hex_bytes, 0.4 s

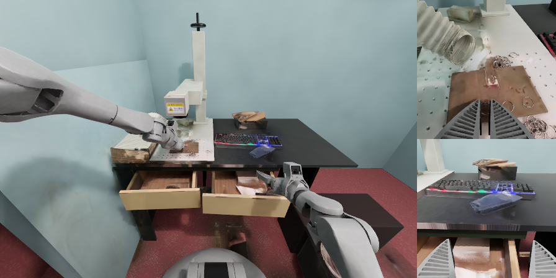R 297 501 544, 0 41 91, 100 0 0, 119. L -165 480 733, 10 70 71, 99 0 -15, 12. Base. Camera 510, 0 50 87, 100 0 0

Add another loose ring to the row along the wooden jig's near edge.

80080080080080080002B7D98088268008087ECC8C800800800
